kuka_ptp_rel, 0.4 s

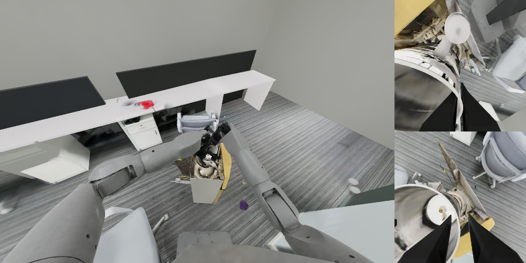R joints -27 -9 23 77 43 -55 71, 677 -44 1013, 24 34 -91, 81 -58 0, 34. L joints 53 29 -76 -87 -30 22 85, 548 32 1000, -4 3 -100, -82 56 5, 7. Torso joints -96. Base. Camera 159 59 1679, 69 0 -73, 0 -100 0

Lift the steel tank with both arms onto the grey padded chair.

R: PTP_REL {A1 -0.07, A2 0.00, A3 -0.03, A4 0.05, A5 0.79, A6 0.00, A7 1.56}
R: GRIP(34.4)
L: PTP_REL {A1 0.00, A2 0.00, A3 0.00, A4 0.00, A5 -0.17, A6 -0.26, A7 -0.09}
L: GRIP(0.0)
